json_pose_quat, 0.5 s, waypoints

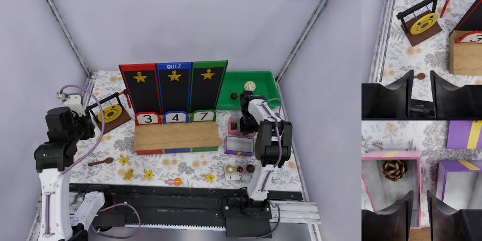R 362 -332 52, -3 -38 -93, -100 8 0, 24. L 226 338 304, 81 12 -58, 14 -99 -1, 28. Camera -148 -20 999, 51 1 -86, 4 -100 1
{"right": {"position": [0.362, -0.332, 0.052], "rotation": [0.142, 0.664, -0.722, 0.130], "gripper": 0.024}, "left": {"position": [0.226, 0.338, 0.304], "rotation": [0.035, -0.886, -0.062, -0.459], "gripper": 0.028}}

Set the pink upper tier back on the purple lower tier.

{"right": {"position": [0.362, -0.331, 0.049], "rotation": [0.143, 0.668, -0.719, 0.129], "gripper": 0.020}, "left": {"position": [0.226, 0.339, 0.304], "rotation": [0.035, -0.885, -0.062, -0.459]}}
